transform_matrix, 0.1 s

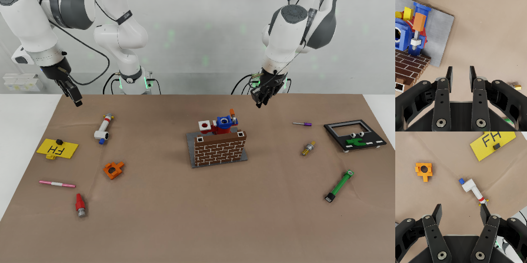R 481 -463 296, 0 -1 -100, -70 -72 1, 66. L 433 210 231, 0 -2 -100, -49 87 -2, 28. Camera 1058 -40 876, -60 1 -80, 0 100 1
right matrix: 0.718 -0.697 -0.003 0.481 -0.696 -0.717 -0.013 -0.463 0.007 0.011 -1.000 0.296; gripper: 0.066
left matrix: -0.872 -0.489 -0.004 0.433 -0.489 0.872 -0.021 0.210 0.014 -0.016 -1.000 0.231; gripper: 0.028

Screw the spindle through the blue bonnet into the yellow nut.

right matrix: 0.719 -0.695 -0.004 0.480 -0.695 -0.718 -0.014 -0.463 0.007 0.013 -1.000 0.296
left matrix: -0.561 -0.827 0.030 0.433 -0.827 0.558 -0.066 0.282 0.038 -0.062 -0.997 0.214; gripper: 0.033
